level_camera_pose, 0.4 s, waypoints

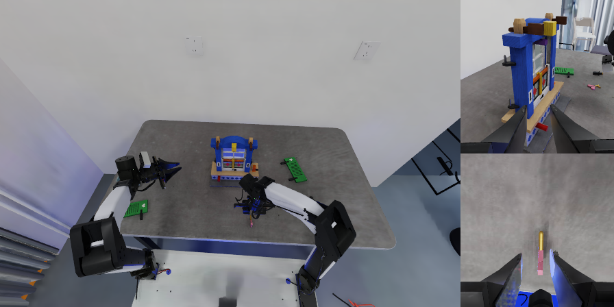R 104 817 334, -7 100 1, 100 7 1, 25. L -209 647 461, 89 14 44, 45 -1 -89, 21. Camera 890, 1 77 64, 100 -1 0
R526704333493600501600507501025 L448662365589514544545499411021

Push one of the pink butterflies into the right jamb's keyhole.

R527717333500600500600500502024 L448662365589514544545498411022
